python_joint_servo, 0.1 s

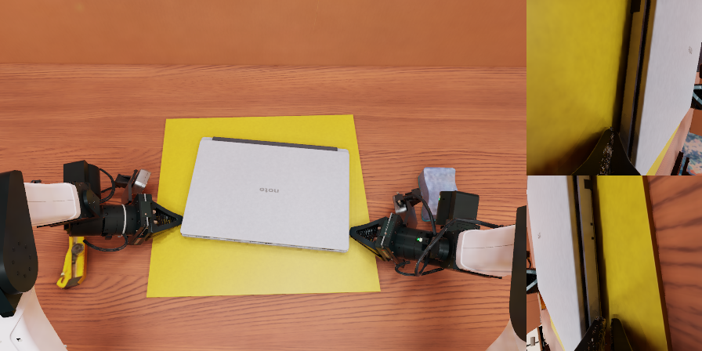R joints -11 110 36 5 -57 20, 317 -172 14, 36 78 -51, -15 -50 -86, 2. L joints 13 121 56 -24 59 1, 342 181 13, 21 -83 -51, 8 -51 86, 0. Camera 52 1 753, 47 1 -88, 1 -100 -1
right.servo_j([-0.192, 1.927, 0.624, 0.085, -0.994, 0.343])
right.gripper.move(0.002)
left.servo_j([0.223, 2.103, 0.975, -0.411, 1.026, 0.013])
left.gripper.move(0.000)

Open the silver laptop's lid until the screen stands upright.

right.servo_j([-0.168, 1.927, 0.596, 0.107, -0.978, 0.364])
left.servo_j([0.213, 2.114, 0.977, -0.392, 1.004, 0.015])
